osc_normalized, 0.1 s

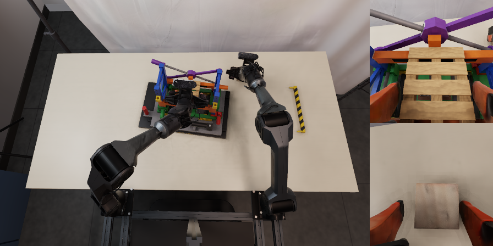R 579 -241 36, 48 -8 -87, -18 -98 -1, 77. L 411 12 163, 71 -10 -70, -13 -99 1, 91. Camera 2 -3 980, 33 3 -94, 2 -100 -3

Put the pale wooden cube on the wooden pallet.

[-0.004, 0.000, -0.013, 0.000, 0.000, 0.000, -0.54, 0.000, 0.000, 0.000, 0.000, 0.000, 0.000, -0.84]
